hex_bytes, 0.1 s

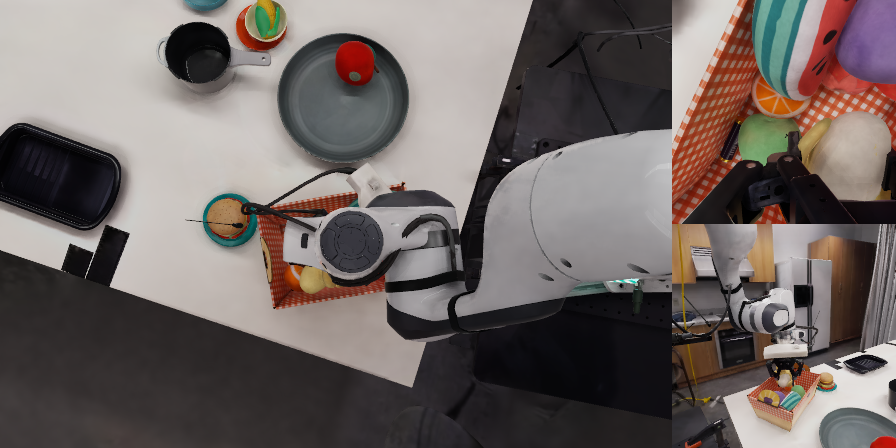R 12 939 27, -1 100 1, 63 2 -77, 49. Camera 1041, 0 100 7, 100 0 0

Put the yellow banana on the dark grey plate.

8A075474B7FD7FF83BE80
